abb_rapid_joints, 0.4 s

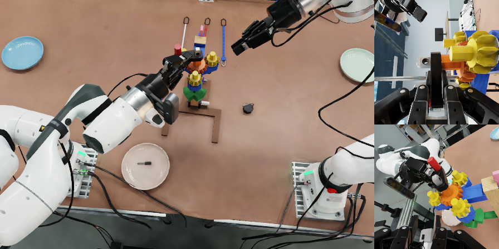R joints 29 -27 6 -127 62 98 -53, 218 -86 535, -43 74 -52, 80 5 -60, 31. L joints -10 -68 -72 -163 -34 196 58, 201 51 497, 80 -59 -3, -2 2 -100, 17. Camera -283 21 1153, 39 2 -92, 8 -100 1
T_ROB_R: MoveAbsJ [29.3,-27.1,5.9,-127.0,61.8,98.0,-53.0], vmax, fine, tool0;
T_ROB_R: g_MoveTo 30.8;
T_ROB_L: MoveAbsJ [-10.0,-68.4,-71.8,-162.7,-33.7,196.3,57.9], vmax, fine, tool0;
T_ROB_L: g_MoveTo 16.9;

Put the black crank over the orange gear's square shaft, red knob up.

T_ROB_R: g_MoveTo 30.2;
T_ROB_L: MoveAbsJ [-10.0,-68.4,-71.9,-162.7,-33.6,196.3,57.8], vmax, fine, tool0;
T_ROB_L: g_MoveTo 28.7;
